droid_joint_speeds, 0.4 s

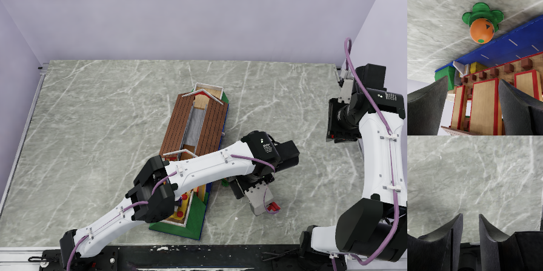R joints -14 77 78 -68 -2 -5, 271 -366 218, 42 -6 -91, -15 -99 0, 19. L joints -72 142 139 -87 -16 82, 242 -119 105, 28 8 -96, -46 89 -6, 61. Camera -189 9 974, 52 -4 -85, -2 -100 3

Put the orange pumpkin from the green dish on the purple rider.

[0.00, 0.00, 0.00, 0.00, 0.00, 0.00, 0.77, 0.07, 0.11, 0.07, 0.00, 0.03, 0.03, 0.29]
